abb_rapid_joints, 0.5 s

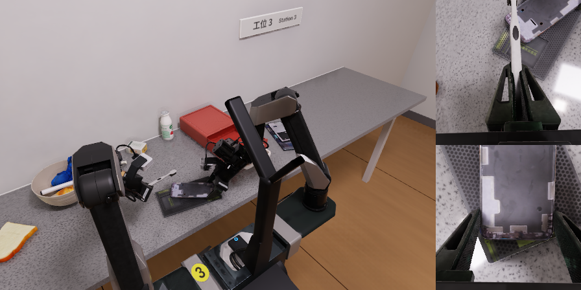R joints 46 114 -30 -38 3 -9, 246 -49 21, 35 52 -78, 82 -57 -1, 73. L joints -15 92 -36 -7 -33 48, 285 160 123, 32 -67 -67, -93 -34 -11, 10. Camera -393 373 800, 65 -47 -60, -59 -81 0
T_ROB_R: MoveAbsJ [46.4,113.6,-29.6,-37.8,2.9,-8.7], vmax, fine, tool0;
T_ROB_R: g_MoveTo 73.4;
T_ROB_L: MoveAbsJ [-14.8,92.5,-36.5,-7.1,-33.3,47.8], vmax, fine, tool0;
T_ROB_L: g_MoveTo 10.1;

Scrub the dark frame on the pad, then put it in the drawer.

T_ROB_R: MoveAbsJ [47.6,112.5,-42.3,-11.8,-0.1,-8.5], vmax, fine, tool0;
T_ROB_R: g_MoveTo 71.8;
T_ROB_L: MoveAbsJ [-32.2,93.3,-31.2,-13.8,-27.8,31.1], vmax, fine, tool0;
T_ROB_L: g_MoveTo 0.0;
